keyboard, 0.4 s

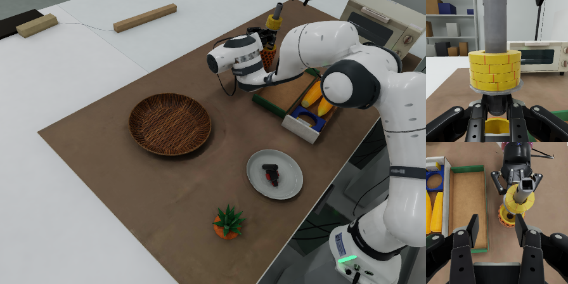R 388 464 1057, -37 80 -47, -76 3 65, 49. L 319 596 1040, 70 0 71, 71 0 -70, 25. Camera 761, 11 79 61, 99 -13 0

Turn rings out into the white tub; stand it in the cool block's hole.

R> d93 f53 s20 k3 q10 j1 z15 L> w1 x25
